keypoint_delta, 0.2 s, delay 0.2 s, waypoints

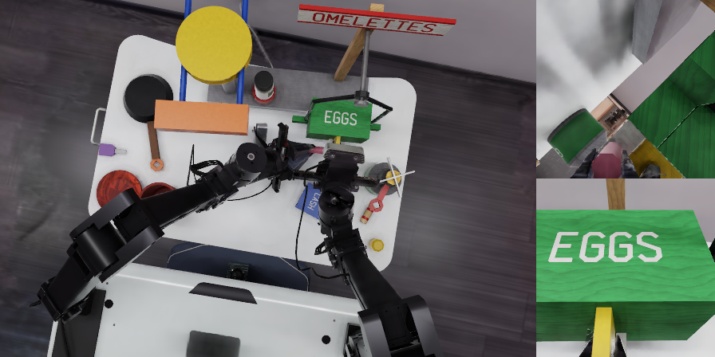R 139 891 108, 9 48 87, 99 1 -11, 8. L 84 924 108, 85 42 32, 8 -70 71, 15. Camera 999, 0 100 5, 100 0 0

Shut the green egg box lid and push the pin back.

R500505498482506498518506494 L500500502501493507499507493
